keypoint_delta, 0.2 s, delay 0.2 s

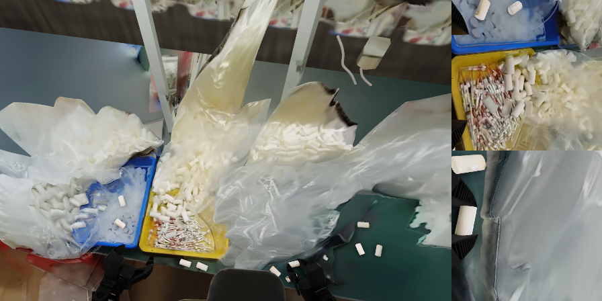R 252 1232 218, -29 67 69, 92 -1 40, 33. L -287 1135 253, 25 56 79, 95 2 -31, 94. Camera 1252, 0 87 49, 100 0 0

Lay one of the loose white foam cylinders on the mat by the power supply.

R504480493504500503496500499
